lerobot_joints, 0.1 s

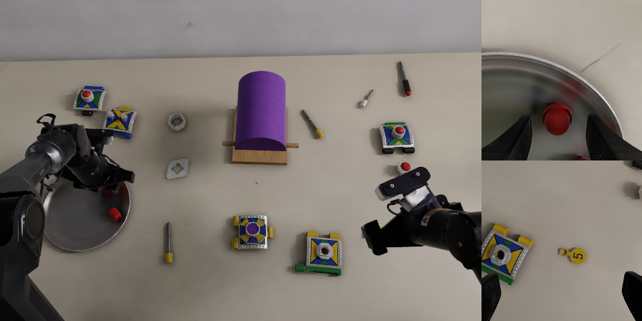R joints 2 61 -39 5 52 -15, 219 -252 173, 35 13 -93, 36 -93 0, 99. L joints 5 114 -65 -1 47 10, 342 331 29, 0 0 -100, -7 -100 0, 43. Camera 10 -1 872, 43 3 -90, 1 -100 -3
{"right_j1.pos": 1.6, "right_j2.pos": 61.3, "right_j3.pos": -39.1, "right_j4.pos": 4.8, "right_j5.pos": 51.9, "right_j6.pos": -14.7, "right_grip.pos": 99, "left_j1.pos": 4.7, "left_j2.pos": 114.3, "left_j3.pos": -64.7, "left_j4.pos": -1.2, "left_j5.pos": 46.8, "left_j6.pos": 9.9, "left_grip.pos": 43}

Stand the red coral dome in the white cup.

{"right_j1.pos": 1.6, "right_j2.pos": 61.3, "right_j3.pos": -39.1, "right_j4.pos": 4.8, "right_j5.pos": 51.9, "right_j6.pos": -14.7, "right_grip.pos": 100, "left_j1.pos": 4.6, "left_j2.pos": 114.8, "left_j3.pos": -63.8, "left_j4.pos": -0.6, "left_j5.pos": 45.4, "left_j6.pos": 10.4, "left_grip.pos": 43}
